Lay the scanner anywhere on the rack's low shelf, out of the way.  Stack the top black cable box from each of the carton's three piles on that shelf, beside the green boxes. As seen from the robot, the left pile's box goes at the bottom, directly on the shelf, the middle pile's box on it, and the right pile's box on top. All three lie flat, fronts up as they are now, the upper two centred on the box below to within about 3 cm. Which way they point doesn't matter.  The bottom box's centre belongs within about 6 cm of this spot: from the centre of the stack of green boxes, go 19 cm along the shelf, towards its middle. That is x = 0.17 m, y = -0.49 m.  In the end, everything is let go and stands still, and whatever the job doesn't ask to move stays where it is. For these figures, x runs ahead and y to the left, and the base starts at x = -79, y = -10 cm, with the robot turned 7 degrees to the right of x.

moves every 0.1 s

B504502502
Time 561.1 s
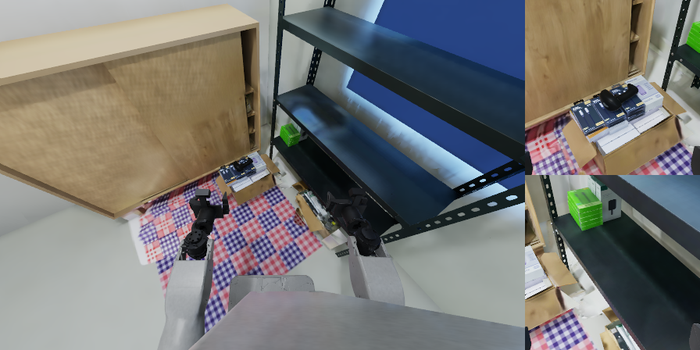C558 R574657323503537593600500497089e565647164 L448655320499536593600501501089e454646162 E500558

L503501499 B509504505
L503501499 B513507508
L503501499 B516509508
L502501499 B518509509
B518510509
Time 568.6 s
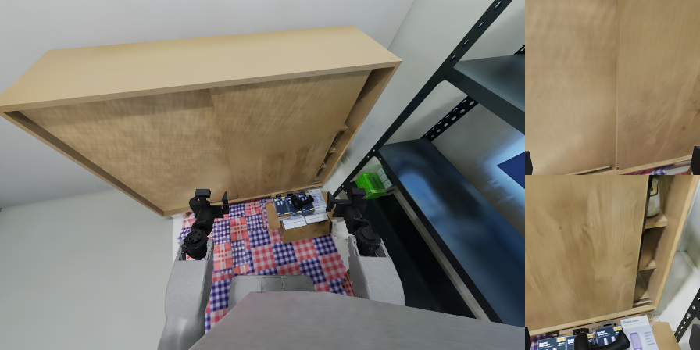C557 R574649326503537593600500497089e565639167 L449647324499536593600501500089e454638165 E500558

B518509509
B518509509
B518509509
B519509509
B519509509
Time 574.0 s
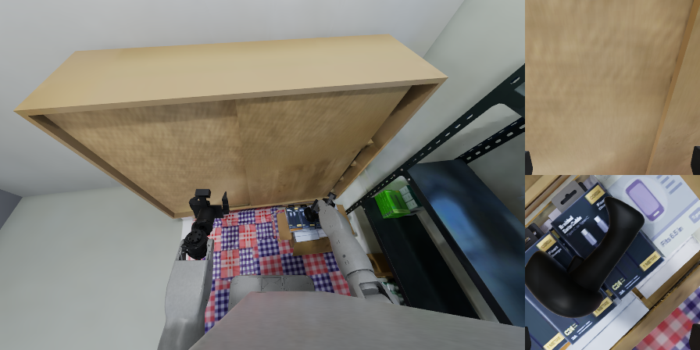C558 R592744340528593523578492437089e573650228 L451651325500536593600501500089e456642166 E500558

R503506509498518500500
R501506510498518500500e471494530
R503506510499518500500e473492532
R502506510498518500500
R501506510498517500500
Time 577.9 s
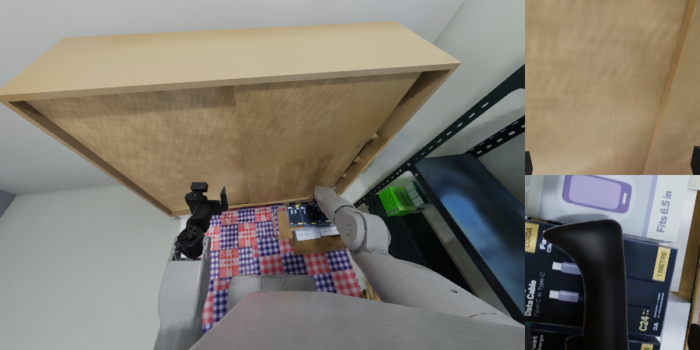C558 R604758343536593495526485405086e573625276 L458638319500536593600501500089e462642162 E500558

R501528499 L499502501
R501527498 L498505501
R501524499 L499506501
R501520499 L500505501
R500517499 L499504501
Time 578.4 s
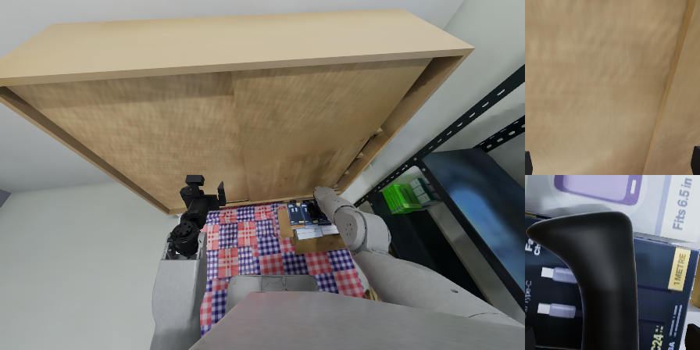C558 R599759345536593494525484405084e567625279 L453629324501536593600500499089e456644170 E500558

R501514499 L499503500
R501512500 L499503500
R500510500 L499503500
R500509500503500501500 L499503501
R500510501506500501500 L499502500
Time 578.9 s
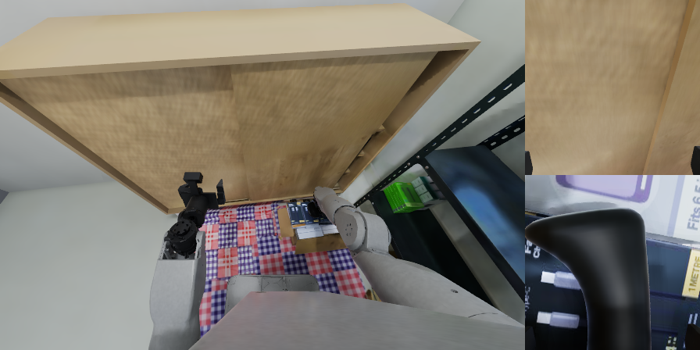C557 R601758350536593497527487405084e570625281 L455625326499536593600500501089e460643173 E500558

R500507499504500501500e494526470
R500505495505500502500e490539450
R498506496510499503500e489540444
R495508492508500503500e492527460 L499502500
R492508491503500502500e494514479 L499502500
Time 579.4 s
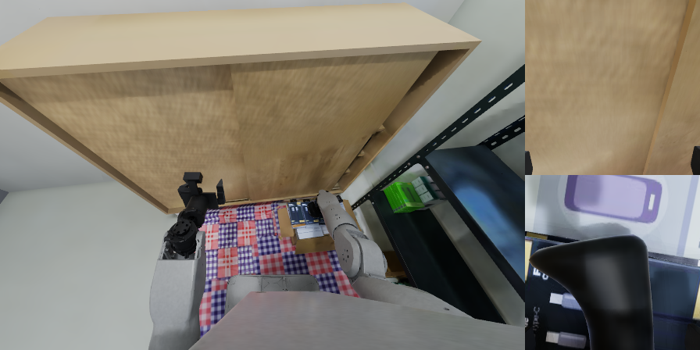C557 R604759350534594507526497404084e569635267 L455624326499536593600500501089e460643173 E500558

R494505495
R497500503
R498497507
R498499505
R497501503
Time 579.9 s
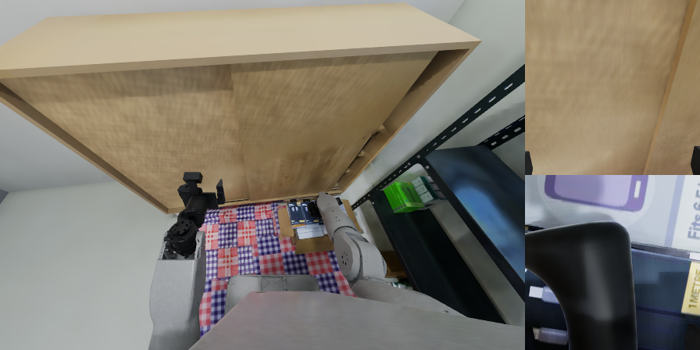C557 R603759349534594506526497403084e568636265 L455624326499536593600500501089e460643173 E500558

R497501502
R497501502
R498502501
R498502501
R498501501
R498501502
R497502501
R497502501
R498501502
R498501502
R498501502501499500492
R497501501501499500492
R497502500500500501485
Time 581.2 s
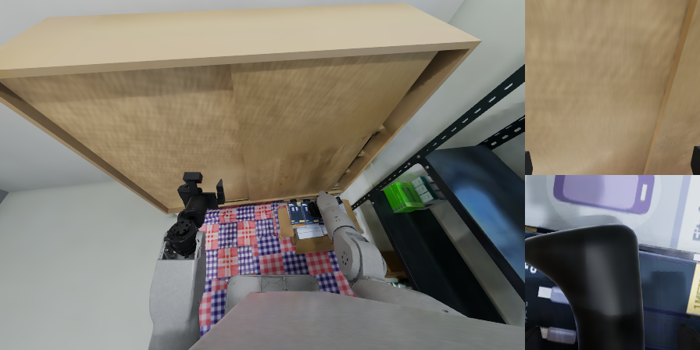C557 R603759350534594507526498404073e568636265 L454624326499536593600500501089e460643173 E500558

R497503500500500501485
R497502501500499501485
R498503499500499500485
R498502500500500500485
R498502500500500500485
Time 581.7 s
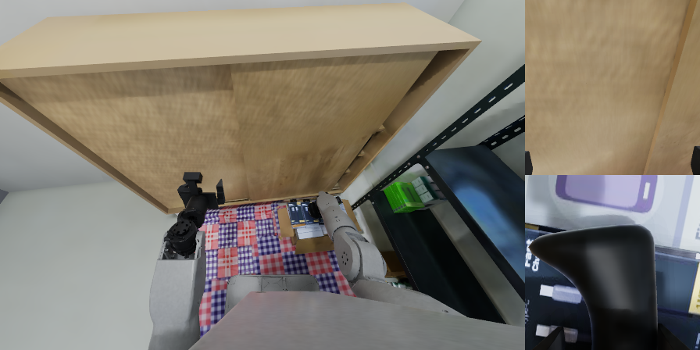C557 R603759350533594507527498404050e568636265 L454624326499536593600500501089e460643173 E500558

R498502500500500500492
R498502500500500500492
R498502500500500501492
R498502499
R498488500506500500490
R497474501512500499490
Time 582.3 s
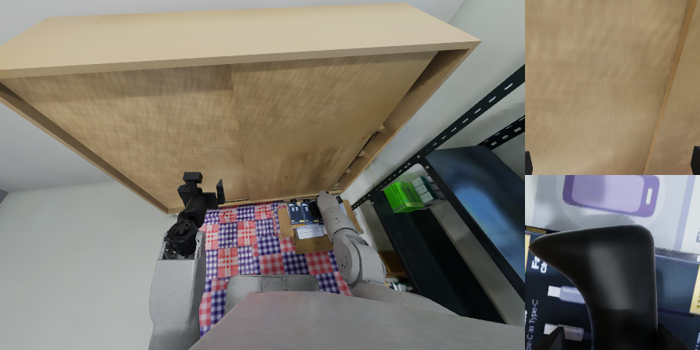C557 R603756351534593511527502404050e567638260 L454624326499536593600500501089e460643173 E500558

R499464496516500498490e484531427
R499461489517499499490e486528424
R512460478514498498490e494524424
R524458469511497496490e502520425
R530464465507497496490e508515435
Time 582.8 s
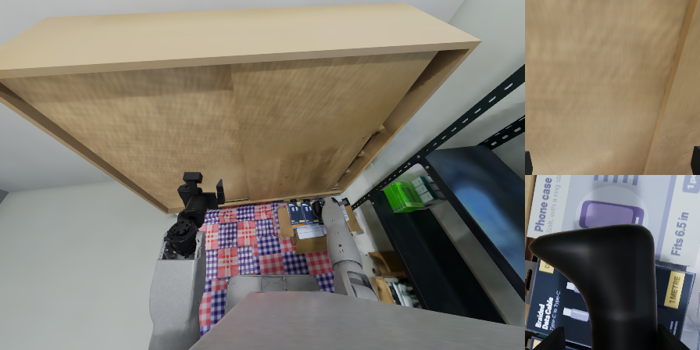C557 R606742345535589528528518406050e564648235 L454624326499536593600500501089e460643173 E500558

R532470465504497496490e511511445
R534476467501498496490e513508456
R522489480500499497490
R517490486501499498490
R517485486502498498490
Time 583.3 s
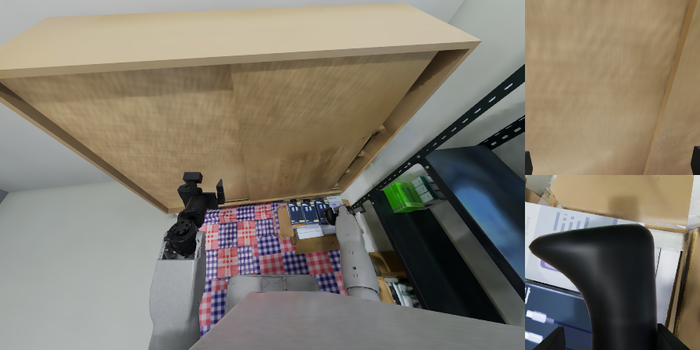C557 R619732333539587530532518407050e569650218 L454624326499536593600500501089e460643173 E500558

R523482480501497497490
R516492484
R520492481500499498490
R521487481501499498490e501501481
R523481480502498497490e501500478
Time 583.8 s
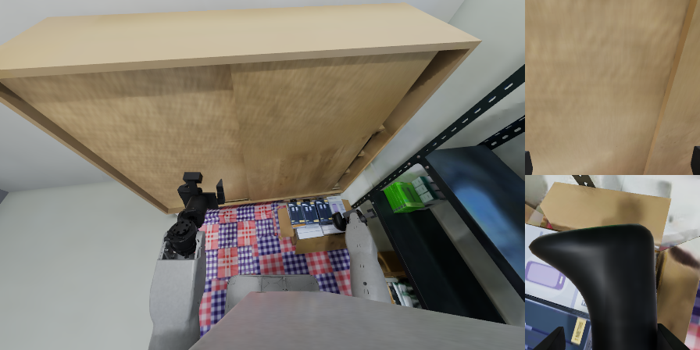C557 R629726324541585532535517408050e572650208 L454624325499536593600500501089e460643173 E500558

R516490485
R513491486500498499490
R518490482500498499490
R526484479501498497490
R522489485500499497490e501500488
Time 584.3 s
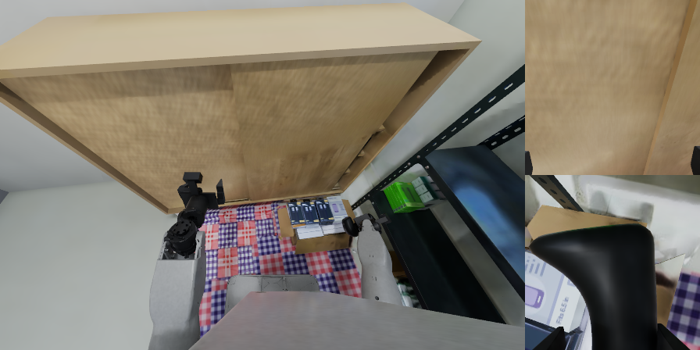C557 R639720315544584532538516409050e575649199 L454624326499536593600500501089e460643173 E500558

R519493483499499498490e499500489
R518492483500499499490
R519489481501497499490
R516494484
R522495481e502499490
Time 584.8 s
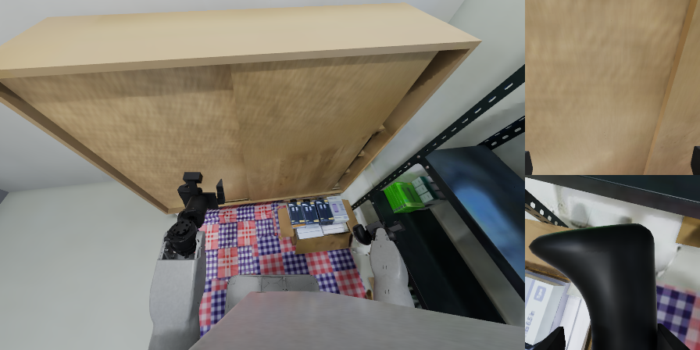C557 R648717305545584532540513409050e578648192 L454624326499536593600500501089e460643173 E500558

R524494481499499499490e502499490
R525491480
R515495487
R518499482499499499490
R523498480498499499490
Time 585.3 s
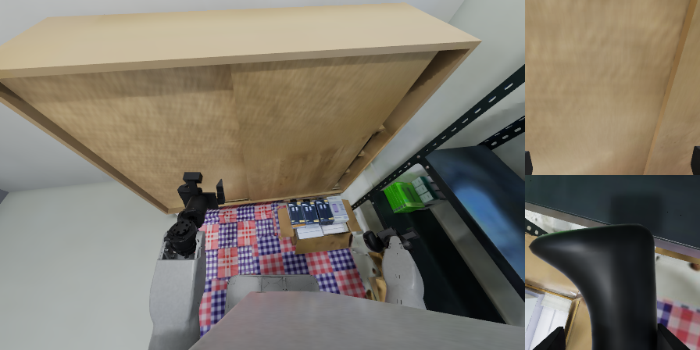C557 R658715297545584531541512409050e580647188 L454624326499536593600500501089e460643173 E500558

R529496478e509498490
R522496485e504500496
R519500485499500499490
R519503484498499500490
R527502479
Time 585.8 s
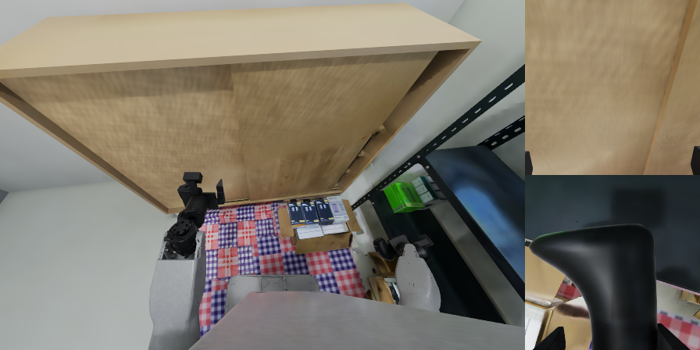C557 R669714289545584529541510409050e584645184 L454624326499536593600500501089e460643173 E500558

R525498484
R522501482498500500490
R521505482497499501490
R527505479
R523501485
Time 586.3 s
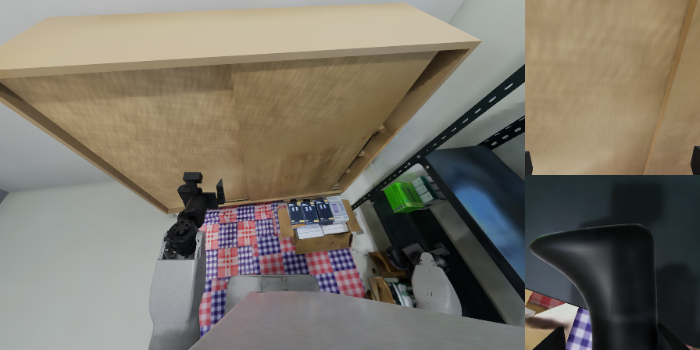C557 R681715279545585527541507409050e592643181 L454624326499536593600500501089e460643173 E500558

R523501482497501499490
R523503481
R528504479498500501490e525491490
R523500485e522492490
R526500482497500499490
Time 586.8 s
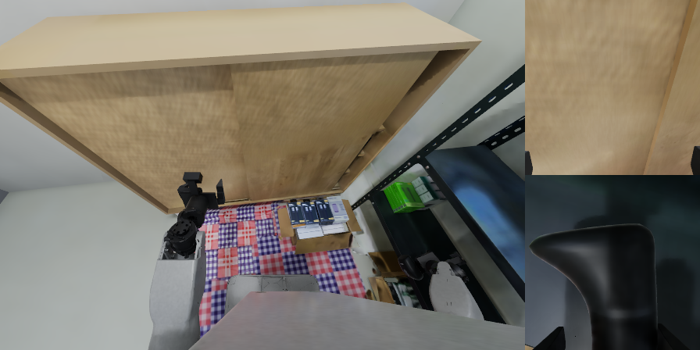C557 R692716270545586523541503409050e600639177 L454624326499536593600500501089e460643173 E500558

R526502481498499499490
R528504479498499500490
R520502483
R523501482497501500490
R524503483
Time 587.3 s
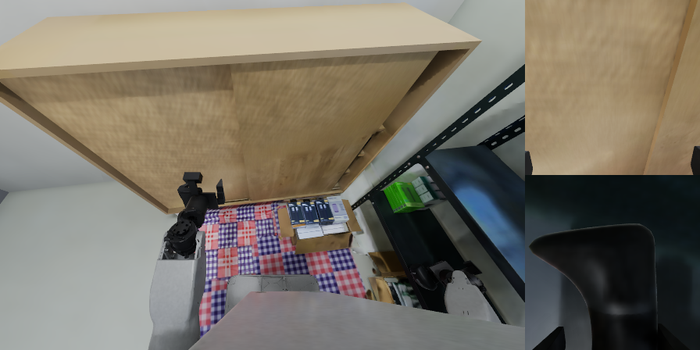C557 R702718261544587520541500409050e607636175 L454624326499536593600500501089e460643173 E500558

R526503482498500500490e524489494
R523500485e521489493
R518504487497499501490
R514509490498499504490
R511509494498500504490
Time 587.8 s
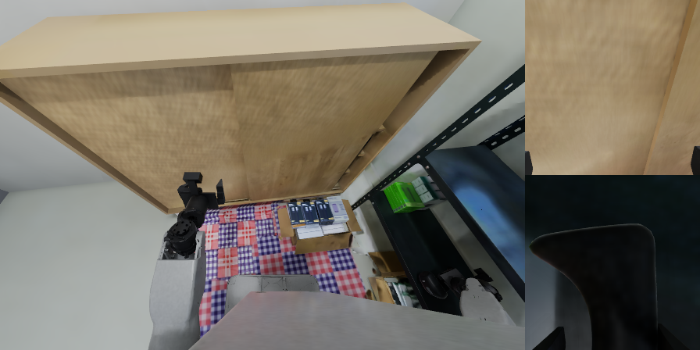C557 R711721253542589516541497409050e616632174 L454624326499536593600500501089e460643173 E500558

R510507496498500503490
R507506499
R505505502500500502490e514495502
R502506502499500503490e514495502
R503506502499499503490
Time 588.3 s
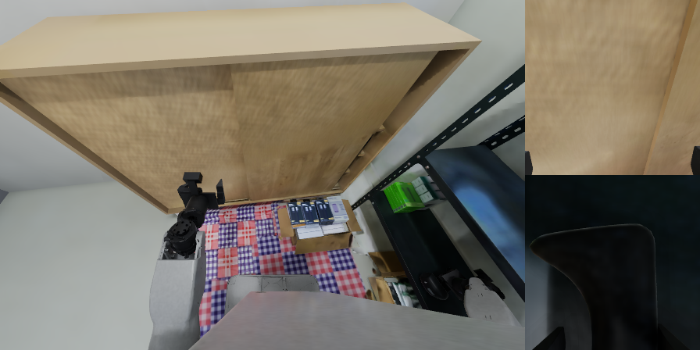C557 R713724253537592514541498409050e621630176 L454624326499536593600500501089e460643173 E500558

R502507500499500503490
R501509498498500503490
R501507499e507498502
R500505499e506498499
R500503500
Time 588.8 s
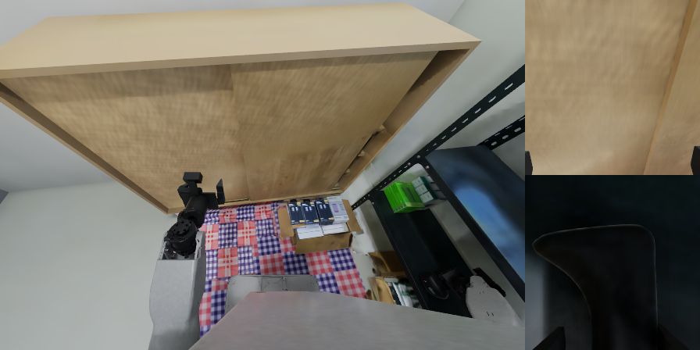C557 R714726253534593513541497409050e624629178 L454624326499536593600500501089e460643173 E500558

hold
R499502499
R499502499
R499503499
R499503498
R499502499
R499503499
R499503499
R499502499
R499502499
R499503499501500500531
R499503498501500500531
R499503498500500500522
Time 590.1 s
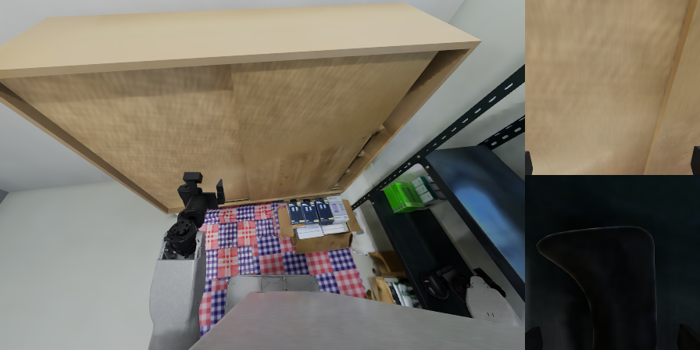C557 R714726253535593513541498409078e623629177 L454624326499536593600500501089e460643173 E500558

R499502499
R499502500
R499502500
R499502499
R495487499503500494500
R491472499505500487500
R486466497506500484500
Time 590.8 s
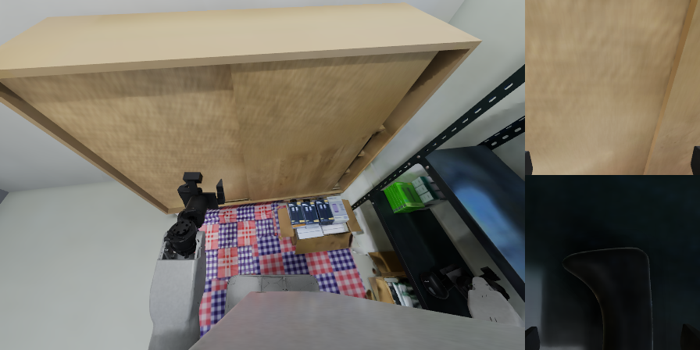C557 R714716255547586518541497409079e620628172 L454624326499536593600500501089e460643173 E500558

R482470493506500484500
R487485493504500491500
R494498494
R499503497
hold
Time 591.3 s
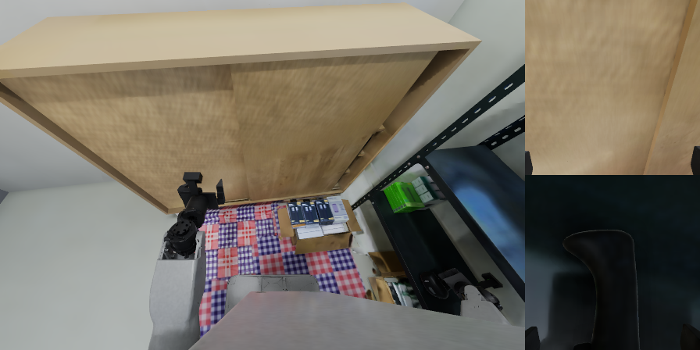C557 R710711251556580521540496408079e613628163 L454624326499536593600500501089e460643173 E500558

R501500502
R501500502
hold
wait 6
R488500509500496501511
R476499518500492501511
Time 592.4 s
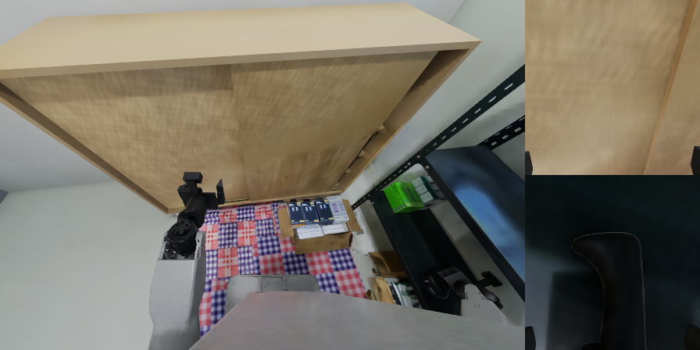C557 R708710254555580523543497410086e613628163 L454624326499536593600500501089e460643173 E500558

R468499524500490501506
R479502513499493500500
R481501510499494500500
R477499515500492500500
R470499520500490501500
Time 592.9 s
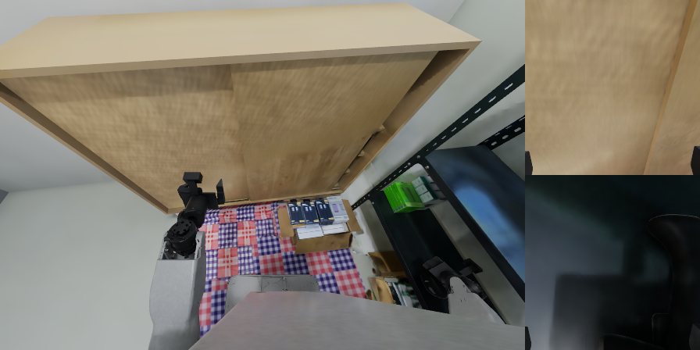C557 R695709264550581531555497417089e613627162 L454624326499536593600500501089e460643173 E500558

R479501514500493501500e494504500
R481500512499494500500e493505500
R476499516500493500500
R466501522500491502500
R478501514500493502500
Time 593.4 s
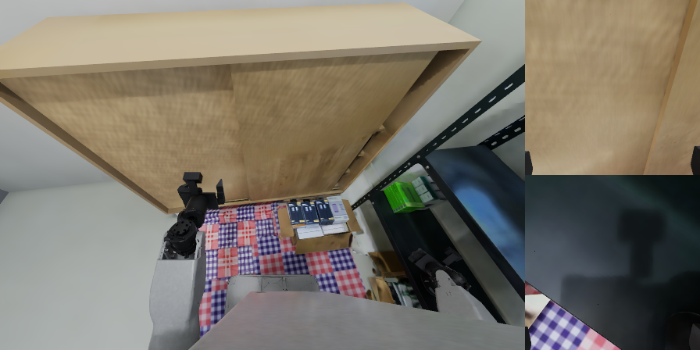C557 R682708273544582537566498425089e612627161 L454624326499536593600500501089e460643173 E500558

R482500513500494500500
R477499517500492500500e498503501
R469500522500490501500
R479500515501494501500
R480501514500494500500
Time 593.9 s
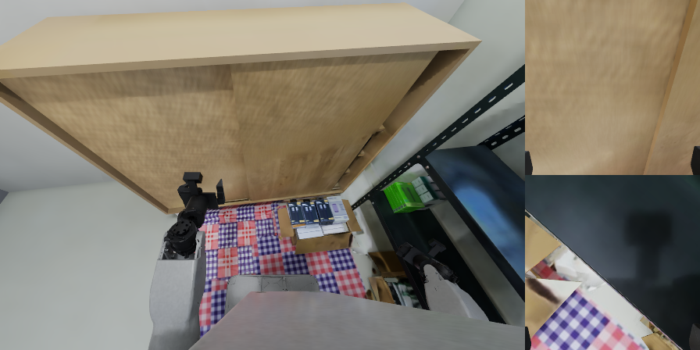C557 R672708280539582542575499434089e612628162 L454624326499536593600500501089e460643173 E500558

R476502517500493500500
R469503523500491501500
R479502517501494501500
R482502515500495500500
R478505517500493500500
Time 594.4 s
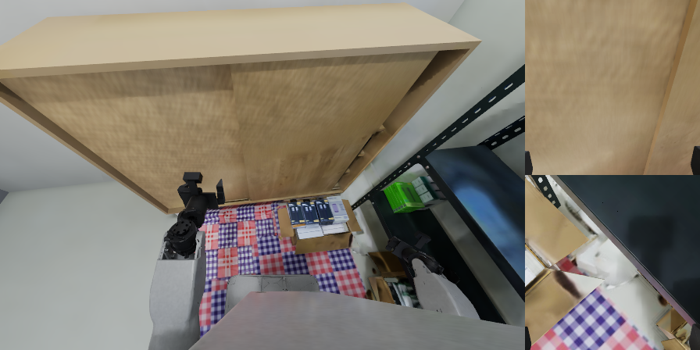C557 R660708288533582546582499443089e613628164 L454624326499536593600500501089e460643173 E500558

R468508521500491501500
R479504516501495501500
R483504515500496500500
R478508517500494500500
R469511521500493501500
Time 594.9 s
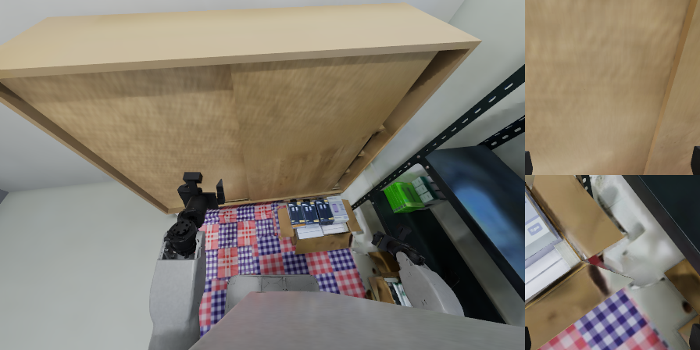C557 R647711297526583550588500453089e614630169 L454624326499536593600500501089e460643173 E500558

R480507515500496501500
R484508513500496500500
R479513515500495500500
R470517518500494501500
R481509515501496501500
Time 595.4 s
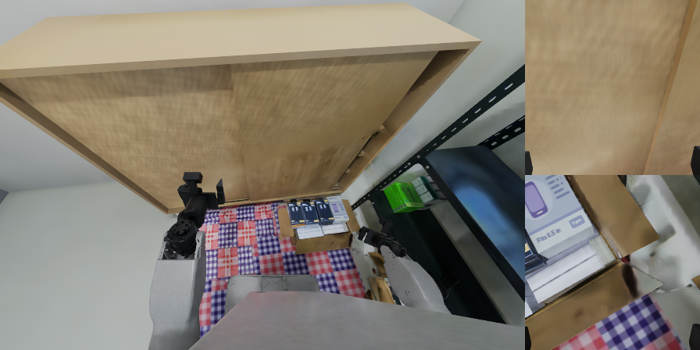C557 R635716305521583552592501461089e614633175 L454624325499536593600500501089e460643173 E500558

R483509514500497501500
R479513515500496500500
R470519517499495501500
R480510514500497501500
R482509515501497501500
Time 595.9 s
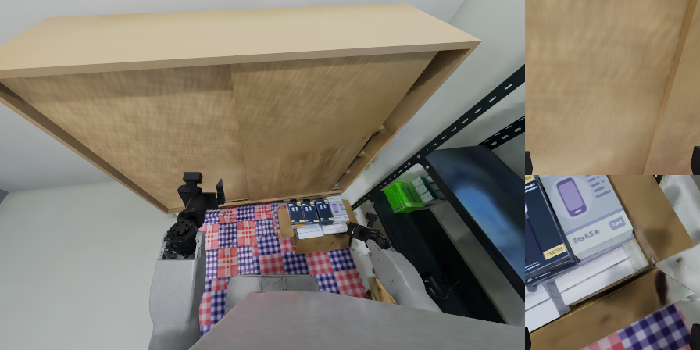C557 R625720312517583553594502467089e612637182 L454624325499536593600500501089e460643173 E500558

R477513517501495500500
R468519517499494501500
R480510514500497501500
R482509515501497501500
R478513516500495501500
